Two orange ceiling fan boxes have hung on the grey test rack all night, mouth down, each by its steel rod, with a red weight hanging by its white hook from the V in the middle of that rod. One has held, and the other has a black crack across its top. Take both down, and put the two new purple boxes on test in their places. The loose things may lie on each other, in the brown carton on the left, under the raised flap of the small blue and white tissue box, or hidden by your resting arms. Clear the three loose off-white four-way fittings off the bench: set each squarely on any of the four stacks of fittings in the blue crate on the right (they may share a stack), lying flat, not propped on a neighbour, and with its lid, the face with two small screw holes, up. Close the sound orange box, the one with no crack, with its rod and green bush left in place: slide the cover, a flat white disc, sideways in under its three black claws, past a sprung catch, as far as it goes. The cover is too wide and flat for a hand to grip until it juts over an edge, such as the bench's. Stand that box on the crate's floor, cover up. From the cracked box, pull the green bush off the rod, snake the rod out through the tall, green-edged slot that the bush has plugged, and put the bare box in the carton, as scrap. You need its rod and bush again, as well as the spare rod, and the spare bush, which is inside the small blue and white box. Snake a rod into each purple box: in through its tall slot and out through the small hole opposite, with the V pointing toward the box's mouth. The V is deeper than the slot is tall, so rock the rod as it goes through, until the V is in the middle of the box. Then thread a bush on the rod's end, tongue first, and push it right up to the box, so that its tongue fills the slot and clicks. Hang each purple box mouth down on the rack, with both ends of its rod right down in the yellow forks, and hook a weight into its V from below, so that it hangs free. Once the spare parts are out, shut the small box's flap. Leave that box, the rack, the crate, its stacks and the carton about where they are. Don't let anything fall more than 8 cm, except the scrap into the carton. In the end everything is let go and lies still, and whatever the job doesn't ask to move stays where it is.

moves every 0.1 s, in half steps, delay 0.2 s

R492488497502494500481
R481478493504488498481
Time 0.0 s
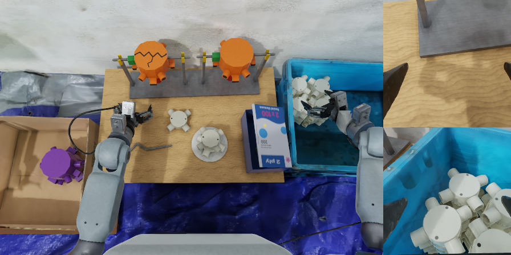C573 R613741353468556576592498540102e611682210 L449747350511561579599499488101e425698201

R461448483508472495486
R440428475512458495500
R432410473515450493500
R425408470515446491500
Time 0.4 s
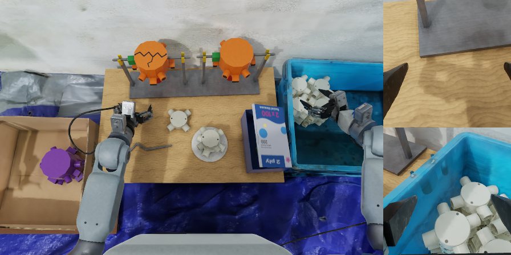C573 R607734351458554573585495553083e614679210 L449747350511561579599499488101e425698201

R423410470515444489500
R422416472517446489500
R407422465521436484500
R394424458522426478500
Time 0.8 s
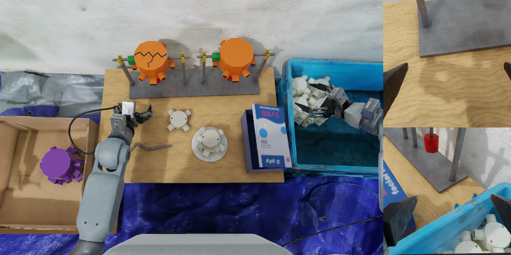C573 R592716344435550558558483580083e622671213 L449747350511561579599499488101e425698201

R390436459524422472500
R389448461526422468500e524450576
R384470457525424462500e518450581
R384484451527422456500
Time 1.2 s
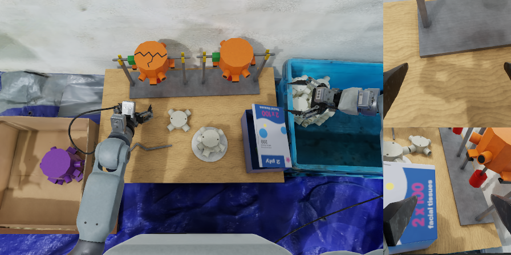C573 R571704335421556527506464593083e625666225 L449747350511561579599499488101e425698201

R376504450524422452500
R372514454526424450500e488454605
R386534453522434450500
R398548454520442450500
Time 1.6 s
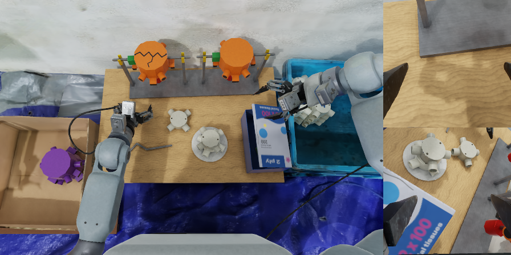C573 R549703326437578499446458573083e625659242 L449747350511561579599499488101e425698201

R404562457516450451500e454460608
R408568459516454451500e439452617
R421572462514458453500
R429570464513462457500
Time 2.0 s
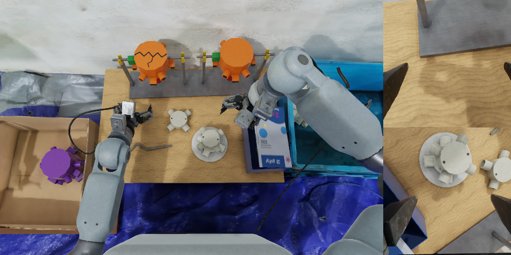C573 R530714319471595493412476541083e617651263 L449747350511561579599499488101e425698201

R452550476508474469500e428462580
R473530486504484480500e448462556
R494512502503494490500
R498504500
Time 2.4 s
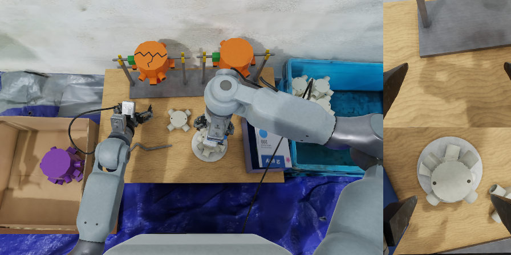C573 R517726312497600496402498518083e603646281 L449747350511561579599499488101e425698201

hold
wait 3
R500508502
R500516500
R502536496e497482508
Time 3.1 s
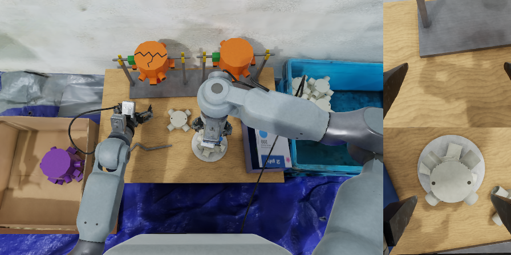C573 R516727313500600497401500517083e600643284 L449747350511561579599499488101e425698201

R501554492500502500500e495478510
R508552495
R504548496
R500544496e487492511
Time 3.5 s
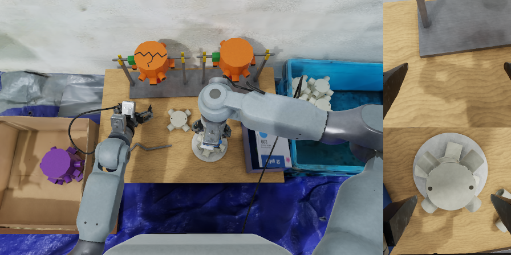C573 R516734312500600498402500517083e600641285 L449747350511561579599499488101e425698201

R500542494e485484515
R504528500
R502520500
R500510500500500498460
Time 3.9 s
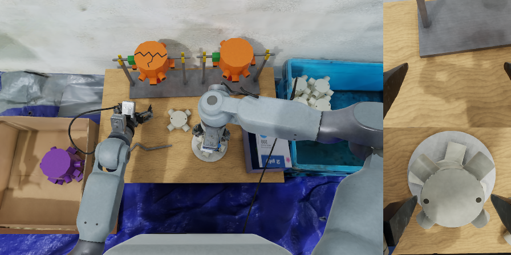C573 R517743312500600498402500518083e598640286 L449747350511561579599499488101e425698201

R500506496500500498460e493490507
R498502496500500500460e496490506
R498500498500498500460
R498500498500500500460
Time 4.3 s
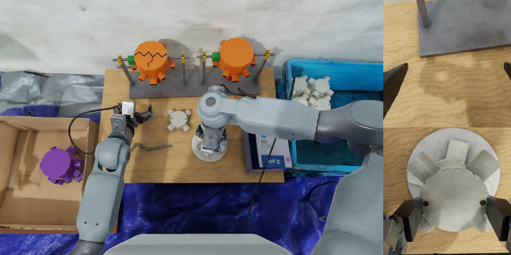C573 R517744312501600498402501518062e597639287 L449747350511561579599499488101e425698201

R498502498500500500460
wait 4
R500490498
R500480498
R500450502
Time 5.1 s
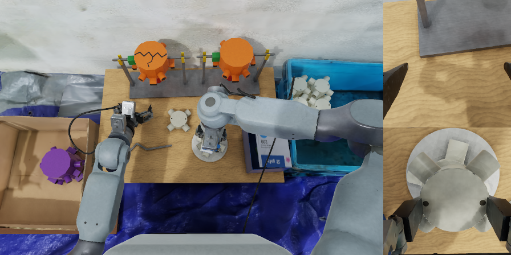C573 R517744312501600498402501518062e597638287 L449747350511561579599499488101e425698201

R501426508e509440511
R507410513e515424509
R519406515504504500490
R546406518502512500490
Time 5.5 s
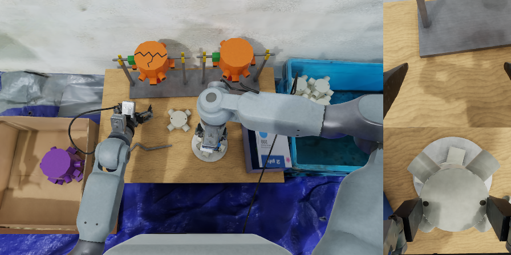C573 R517735311500600497402501518062e599632288 L449747350511561579599499488101e425698201

R558406523502518500490
R579408534504522500490e559418461
R585410531504524502490e560412453
R599418536504528500490
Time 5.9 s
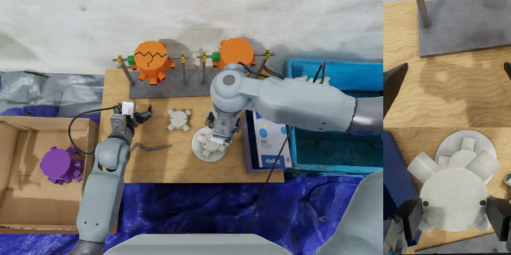C573 R526717313501600497404502527062e607621284 L449747350511561579599499488101e425698201

R597428532502528500490
R597440532502528500490
R599448538502528500490e544456442
R611466537502532500490e540462443
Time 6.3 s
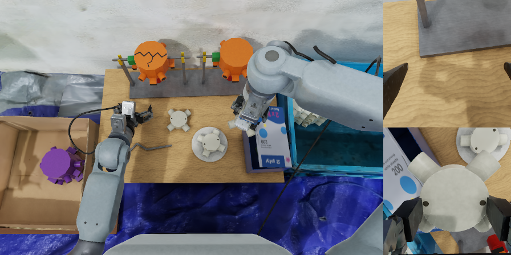C573 R545703318500600497411501545062e619609273 L449747350511561579599499488101e425698201

R624480542504536498490
R625504538502536500490
R623518538500536500490
R621534534500536500490
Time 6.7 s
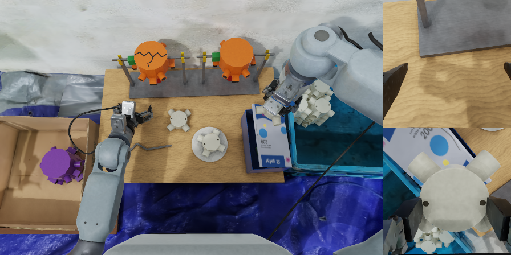C573 R568698325500600498423501564062e627605262 L449747350511561579599499488101e425698201

R617542533500534500490e514502475
R615552529500532500490e509502483
R615552531500532498490
R613560529500532498490
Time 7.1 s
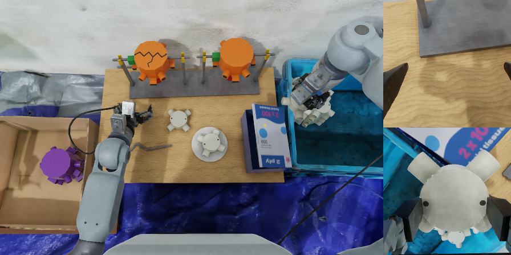C573 R590705332499600498440501580062e631607256 L449747350511561579599499488101e425698201

R611568527500532500490
R610570525500532500490
R611568527500532498490
R607566528500530498490
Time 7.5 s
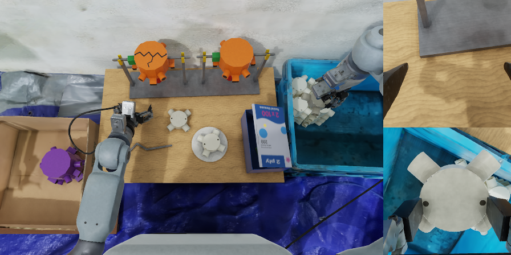C573 R612718337499600499459500591062e631610256 L449747350511561579599499488101e425698201

R606566526500530500490
R610566525498530500490
R612564525498530498490
R605558528502528498490
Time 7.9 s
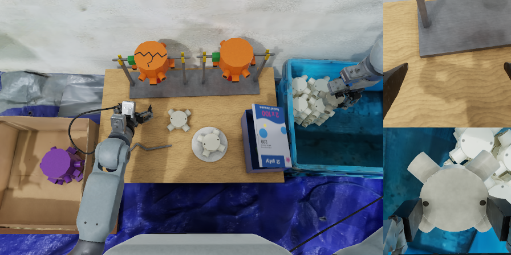C573 R629729342499600499475500597062e629616261 L449747350511561579599499488101e425698201

R598554522502528498490e448578548
R573538514500520498490
R547524508500514498490
R527508506502508498490
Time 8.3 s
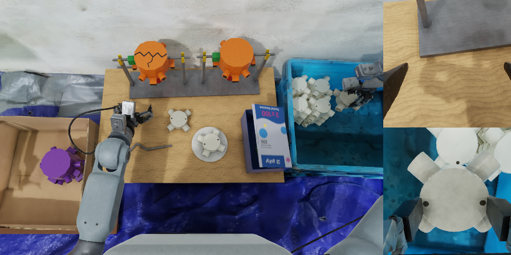C573 R649743347499600499495501600062e619628272 L449747350511561579599499488101e425698201

R512500501
R504496500
hold
R500496504
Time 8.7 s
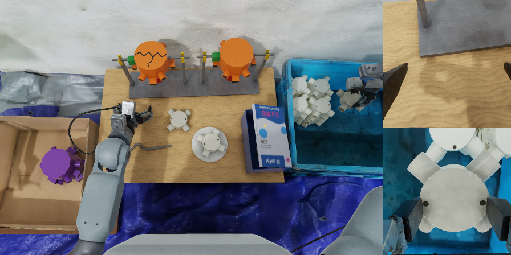C573 R654745348500600499499501600062e615634275 L449747350511561579599499488101e425698201

R502496504
R502496504
R500496502
hold
Re494504504
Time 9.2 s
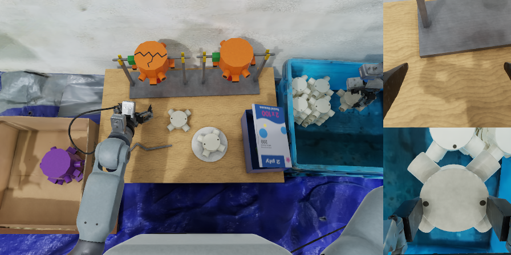C573 R654745348500600499500501600062e615634275 L449747350511561579599499488101e425698201

Re494506504
Re494506504
Re494506504
Re494506504
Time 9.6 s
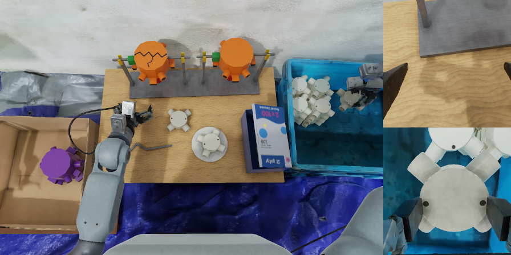C573 R654744348500600499499501600062e615633275 L449747350511561579599499488101e425698201

Re494506504
R492504499e498502502
R482508499e502500498
R458512501498500502490
R436514505
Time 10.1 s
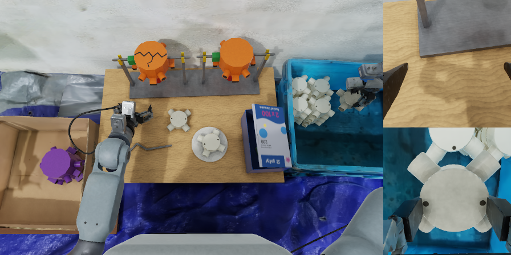C573 R653745348500600499500501600062e616633274 L449747350511561579599499488101e425698201

R418518505
R412520503500496504490
R436532501
R466542503
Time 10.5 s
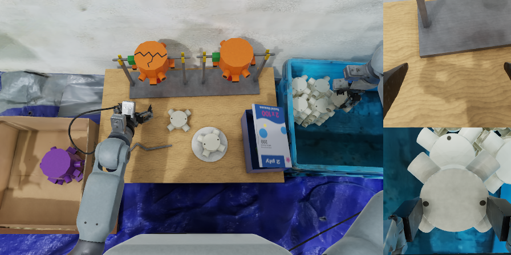C573 R641749348499600499501501600062e618632273 L449747350511561579599499488101e425698201

R490542499
R498534498
R502516500500500500518
R500506502500500500518
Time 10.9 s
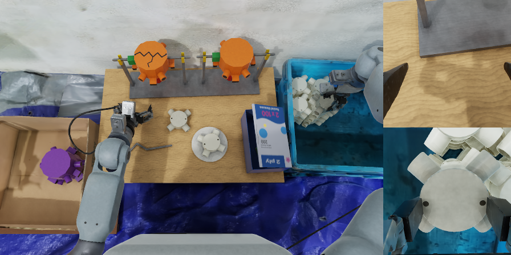C573 R634756348498600498499502600062e616635274 L449747350511561579599499488101e425698201

R498504500498500500516
R498502500500500500505
hold
hold
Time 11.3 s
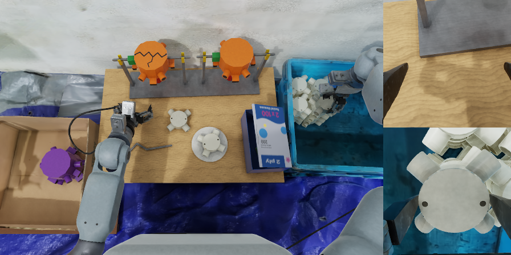C573 R635757348498600498500502600078e615636274 L449747350511561579599499488101e425698201

hold
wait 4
R500490502
R500480502
R500452502
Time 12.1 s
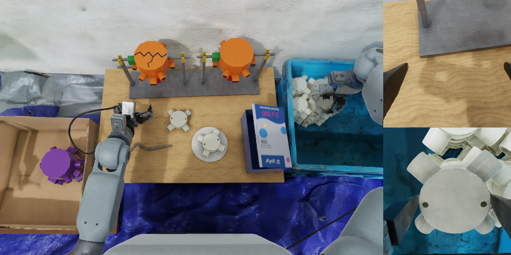C573 R634757348498600498500502600079e616635274 L449747350511561579599499488101e425698201

R502434502
R492420501500498500500
R482416497500496500500
R451410488500490502500
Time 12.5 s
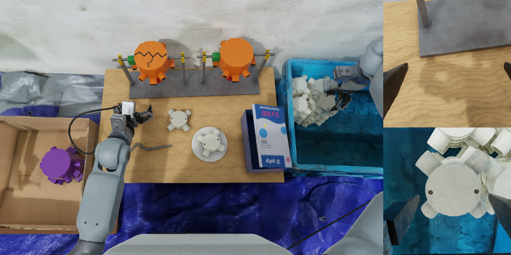C573 R635748348499600498500502600079e619630271 L449747350511561579599499488101e425698201

R426406478500484502500
R406406473502480502500
R399410472502480502500
R399418470500480502500
